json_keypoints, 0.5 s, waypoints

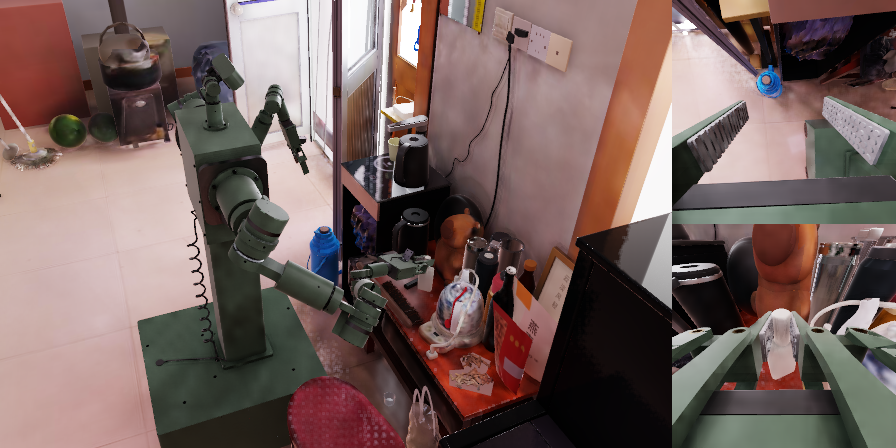R 621 -173 159, 88 32 -35, 35 -94 1, 18. L 392 436 249, 27 0 -96, 0 -100 -1, 85. Camera -251 -1517 1385, 31 77 -56, 93 -37 0
{"right": {"points": [515.2, -212.0, 201.3, 614.1, -155.3, 159.3, 627.3, -191.0, 159.5]}, "left": {"points": [358.8, 435.2, 364.2, 391.4, 383.1, 248.5, 392.0, 488.3, 249.1]}}

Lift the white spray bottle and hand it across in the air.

{"right": {"points": [477.4, -142.6, 280.0, 580.3, -95.0, 239.4, 587.1, -113.8, 239.5]}}
